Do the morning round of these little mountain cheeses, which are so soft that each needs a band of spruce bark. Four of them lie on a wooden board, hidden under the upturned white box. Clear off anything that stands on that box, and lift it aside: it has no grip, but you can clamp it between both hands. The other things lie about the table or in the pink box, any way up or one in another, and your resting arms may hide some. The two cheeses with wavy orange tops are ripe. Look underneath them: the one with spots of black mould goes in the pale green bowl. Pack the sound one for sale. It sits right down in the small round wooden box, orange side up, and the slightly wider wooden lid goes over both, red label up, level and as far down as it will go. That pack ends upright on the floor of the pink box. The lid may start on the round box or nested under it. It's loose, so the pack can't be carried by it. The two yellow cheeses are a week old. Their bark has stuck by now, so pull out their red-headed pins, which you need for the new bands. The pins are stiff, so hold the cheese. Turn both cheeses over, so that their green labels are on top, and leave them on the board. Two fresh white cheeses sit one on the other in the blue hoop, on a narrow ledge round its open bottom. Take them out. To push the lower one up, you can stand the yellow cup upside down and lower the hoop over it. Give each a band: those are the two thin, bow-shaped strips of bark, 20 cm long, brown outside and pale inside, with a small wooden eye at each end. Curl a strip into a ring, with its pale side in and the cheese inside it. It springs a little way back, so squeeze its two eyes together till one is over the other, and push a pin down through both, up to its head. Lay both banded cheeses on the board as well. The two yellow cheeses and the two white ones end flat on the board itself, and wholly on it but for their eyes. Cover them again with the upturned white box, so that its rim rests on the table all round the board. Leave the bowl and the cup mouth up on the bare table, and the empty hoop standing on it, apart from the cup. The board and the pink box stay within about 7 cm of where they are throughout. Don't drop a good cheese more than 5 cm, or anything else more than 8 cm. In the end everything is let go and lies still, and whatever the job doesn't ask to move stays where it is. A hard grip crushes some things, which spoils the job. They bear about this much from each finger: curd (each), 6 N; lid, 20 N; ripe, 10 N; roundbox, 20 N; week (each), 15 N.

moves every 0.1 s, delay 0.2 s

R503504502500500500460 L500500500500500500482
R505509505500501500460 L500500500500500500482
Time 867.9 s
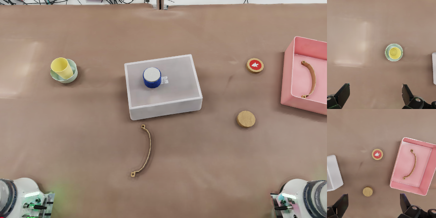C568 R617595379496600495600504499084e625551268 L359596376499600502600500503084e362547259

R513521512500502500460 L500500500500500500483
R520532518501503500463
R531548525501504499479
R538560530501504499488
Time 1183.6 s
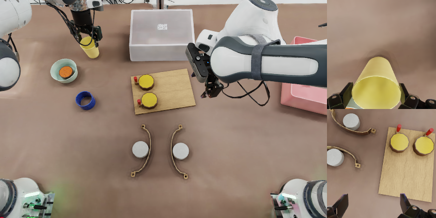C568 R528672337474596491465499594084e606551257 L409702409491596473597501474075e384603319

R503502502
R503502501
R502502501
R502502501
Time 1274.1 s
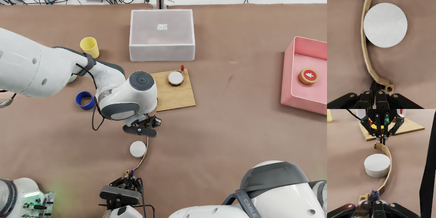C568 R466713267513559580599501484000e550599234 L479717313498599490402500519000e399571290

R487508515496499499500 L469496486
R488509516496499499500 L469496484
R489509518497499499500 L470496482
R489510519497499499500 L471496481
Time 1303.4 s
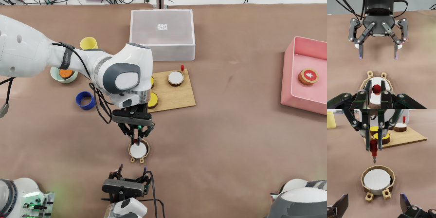C568 R470706272510558581599499488084e555591223 L471692290492576436401500512014e390568292

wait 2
R501505503 L502501500
R503509507500501500500 L504501501500501500490
R503514508 L504502501
R502516507 L504502501
R499518505 L504502500
R497518504 L504503500
R496518503 L504503499
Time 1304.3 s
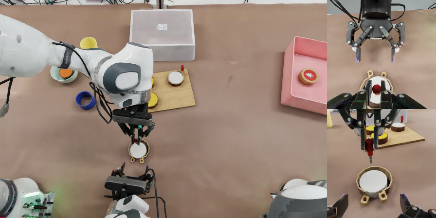C568 R472708274512558581599498487084e555591223 L471692290492576436401500513014e390568292

R495518502 L504503499
R494519502 L503503499
R494518501 L503502499
R493515501 L503502499
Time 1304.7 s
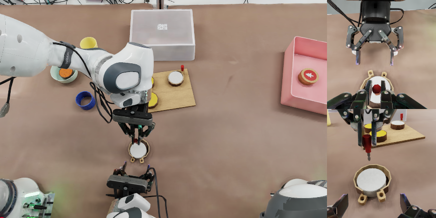C568 R473711275512558581599498487084e555592224 L472692291492576436401500513014e391568292

R492512501 L503502499
R492510501 L503502499
R491509501 L502502499
R491509501 L502502500
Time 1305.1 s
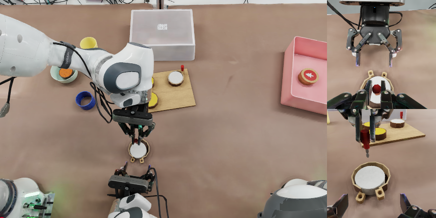C568 R473712275512558581599498487084e554593223 L472692290492576436401500513014e391568292

R491509501 L502502500
R491509501 L502502500
R491509501
R492508502
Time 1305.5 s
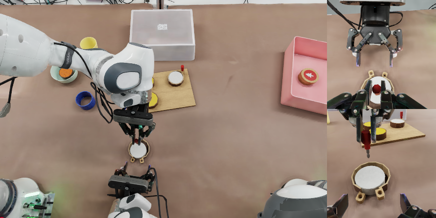C568 R473713275512558581599498487084e554593223 L472693290492576436401500513014e391569293

R492506502
R493503502
R494500501
R495499501
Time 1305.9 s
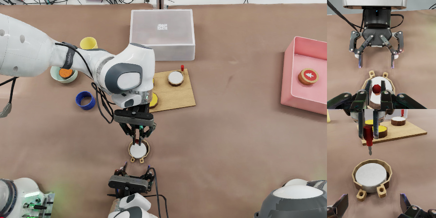C568 R472715275511558581599499487084e554595223 L472693290492576435401500513014e391569293

R496498501
R497499501
R498499501
hold
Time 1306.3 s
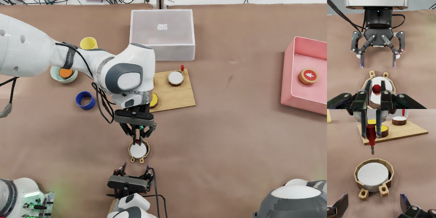C568 R471715275511558581599500487084e553595223 L473693290492576435401500513014e391569293

hold
hold
hold
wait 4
R501501503
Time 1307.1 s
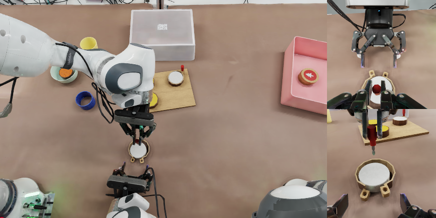C568 R471715275511558581599500487084e553596223 L472693290491576436401500513014e391569293

R502502507
R503502510
R502502511
R502502508
R501502504
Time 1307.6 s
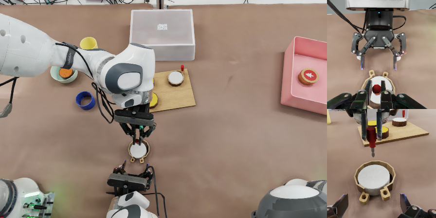C568 R471715278511557582599500486084e553596224 L472693290491576436401500513014e391569293

R501502502499500500488
R501502500499500500488
R501502500499500500488
hold
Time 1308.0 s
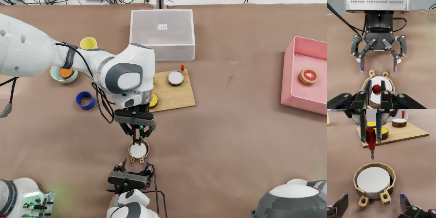C568 R471715279512557582599500486073e553596224 L472693290491576436401500513014e391569293

hold
hold
hold
hold
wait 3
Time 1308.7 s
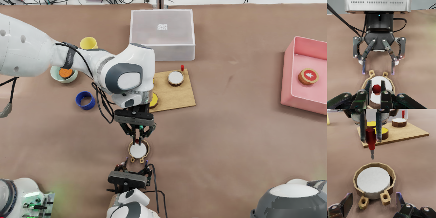C568 R471715279512557581599500486072e553596224 L472693290491576436401500513014e391569293

R501500499500499500487 L499500496
R501500498500500500487 L498501492
R501499498500500499475 L498502488
R502499498500500499486 L497503486
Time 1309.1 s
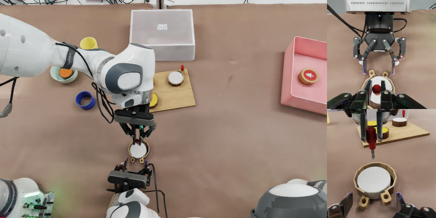C568 R471715279511557581599500486060e553596224 L472693290491576436401500513014e391569293

R502499498500500499488 L497503484
R502499498 L497503486
R502498497500500499487 L498503486
R502498497500500499487 L498502486
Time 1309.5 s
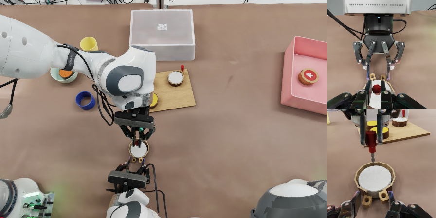C568 R471715279511557581599500486047e553596224 L472694288490576435401499514014e392569293

R502498497500500499488 L499502487
R502498497500500499465 L499501489
R502498497500500499466 L499500491
R502498497500500499466 L500499492501498498490
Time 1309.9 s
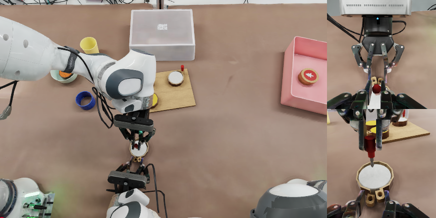C568 R471715279511557581599500486034e553596224 L471695286489575435401499515014e392569292

R502497498500500499476 L500499493501498498490
R502497499500500499486 L500499493501498498490
R502497499500500500486 L500499493
R502497499500500500486 L500499493
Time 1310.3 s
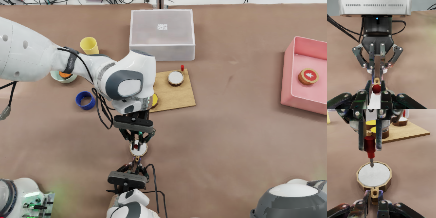C568 R471716278511557581599500486014e553596224 L471695286489576436401499515014e392569292

R502497499 L500499493
R502497499 L500499493
R502497499 L500499493
R502497499 L499499496
R502497499 L499499499
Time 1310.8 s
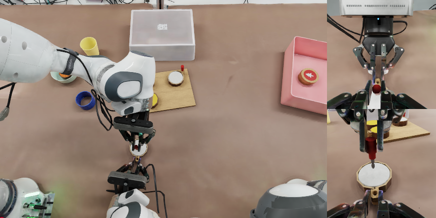C568 R471716278511557581599500486014e553596224 L472695284491576436401500514014e392568291

R502497499 L499499501
R502497500
R502498500
R502498501
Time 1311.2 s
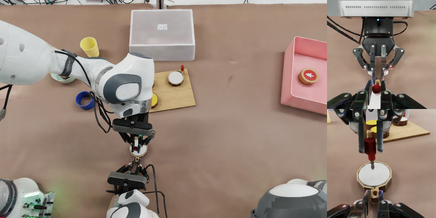C568 R471715278511558581599500487014e553596224 L471695284491577437401499514014e391567290

R502499501
R502499501
R502499501
R502499501
hold
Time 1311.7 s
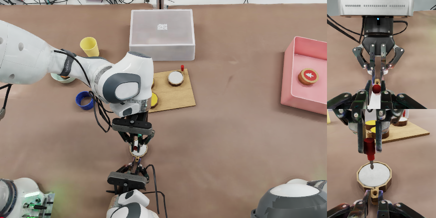C568 R471715278511558581599500486014e553596224 L471694284491577436401500513014e391567290

hold
hold
hold
hold
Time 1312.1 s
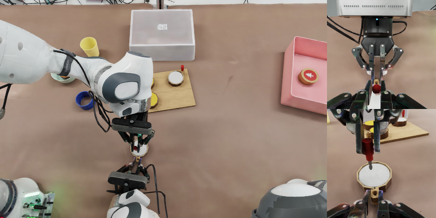C568 R472715278511558581599500486014e553596224 L471694284492576436401500513014e391567291

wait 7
L501503495
L501505490
L502507484
L502508482
L502508482
L502506487
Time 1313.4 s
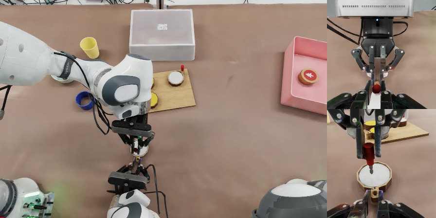C568 R472715278511557581599499487014e553595224 L471695282492576436401501513014e391567290

L502506490
L502507492
L503508492
L503507493
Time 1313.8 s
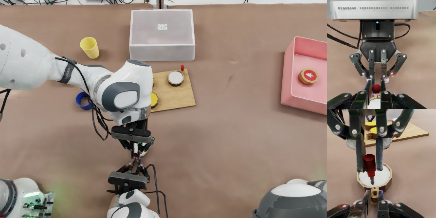C568 R472715278511557581599500487014e553595224 L471697278492576436401501514014e391567290

L503508494
L503509496
L503508497
L503506498
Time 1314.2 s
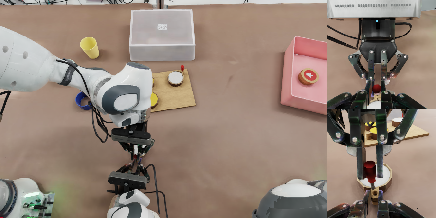C568 R471715278511557581599500486014e553595224 L471699277492576436401501514014e392567290

L502505499
L502504499
L502503499
L502503500
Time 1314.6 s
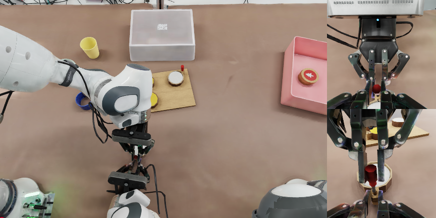C568 R471715278511557581599500486014e553595224 L471700276492576435401502514014e392568291

L502503500
L502503500
L502503499
L502503500
L502503500
L502503500
L502503500
L502503500
L501503501
L501502502
L501501503
L501500503
L501500503
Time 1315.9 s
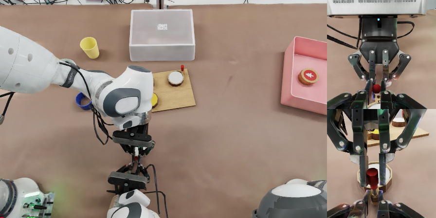C568 R471715278511557581599500486014e553595224 L471700276492576436401501514014e393568291

L501500503
L501500503
L501500503
L501500503
L501500502
L501500502
hold
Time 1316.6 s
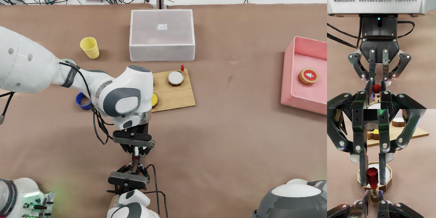C568 R471715278511557581599500486014e553595224 L472700276492576436401501513014e393568291

hold
hold
hold
hold
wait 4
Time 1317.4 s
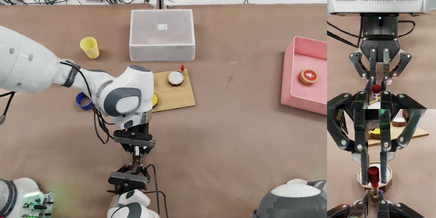C568 R472715278511557581599500486014e553596224 L472701276492576436401501513014e393568291

hold
hold
L498499500
hold
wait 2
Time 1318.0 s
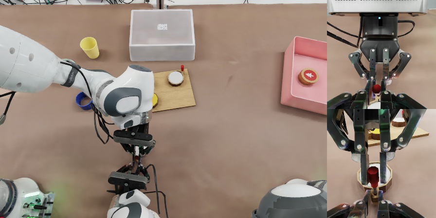C568 R472715278511557581599500486014e553596224 L472701276492576436401500513014e393569291

hold
L499501501
L499503501
L499505501
L500507500
L501508499
L501509499
L502511499
L502513500
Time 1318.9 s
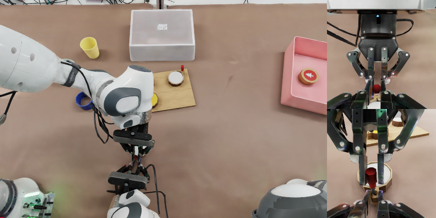C568 R471715278511557581599500487014e553596224 L471701277491576436401500513014e393569292

L501513500
L501513500
L501513500
L501510500
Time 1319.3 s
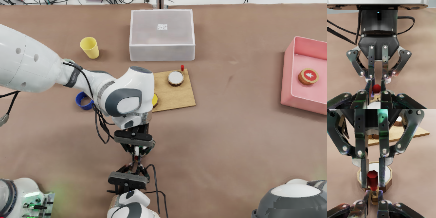C568 R471715278511558581599500487014e553596224 L471703277491576435401500514014e394570293

L501508500
L501506500
L501505500
L501504499
